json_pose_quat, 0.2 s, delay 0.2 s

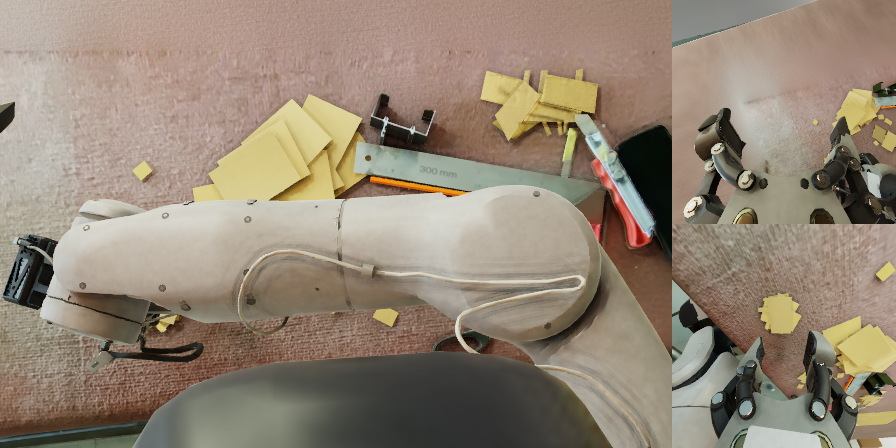R 296 199 66, 5 9 -99, 95 -30 2, 57. L 459 344 262, 81 -21 -55, -27 -96 -2, 121. Camera 184 3 928, 21 -1 -98, -3 -100 0
{"right": {"position": [0.296, 0.199, 0.066], "rotation": [0.022, -0.803, -0.593, -0.050], "gripper": 0.057}, "left": {"position": [0.459, 0.344, 0.262], "rotation": [0.055, 0.871, -0.126, 0.471], "gripper": 0.121}}

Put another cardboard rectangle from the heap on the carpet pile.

{"right": {"position": [0.318, 0.153, 0.061], "rotation": [0.016, -0.847, -0.530, -0.039]}}
